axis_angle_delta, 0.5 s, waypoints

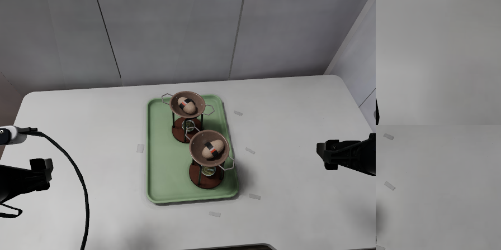R 216 -315 247, 64 -2 -77, -5 -100 -2, 99. L 211 321 262, 68 5 -73, 7 -100 0, 99. Camera -10 24 699, 56 -4 -83, -8 -100 0

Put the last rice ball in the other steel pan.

right position: -0.4 0.0 0.1; rotation: -0.17 0.97 0.16 0.3; gripper: 9.9
left position: 0.0 0.0 0.0; gripper: 10.0
